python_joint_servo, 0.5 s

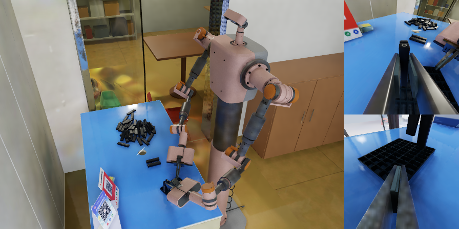R joints 132 -108 -155 -43 48 13 -17, 444 265 26, 46 80 -40, 87 -50 0, 0. L joints -109 -87 61 -82 -62 103 75, 523 360 88, 31 -87 -38, -91 -39 15, 9. Camera 825 1243 1141, -28 -78 -56, -94 34 0
right.servo_j([2.306, -1.890, -2.710, -0.744, 0.831, 0.232, -0.304])
right.gripper.move(0.000)
left.servo_j([-1.905, -1.524, 1.067, -1.423, -1.078, 1.796, 1.315])
left.gripper.move(0.009)

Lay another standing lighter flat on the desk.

right.servo_j([2.305, -1.887, -2.707, -0.744, 0.830, 0.239, -0.303])
left.servo_j([-1.954, -1.526, 1.123, -1.526, -0.987, 1.875, 0.986])
left.gripper.move(0.000)
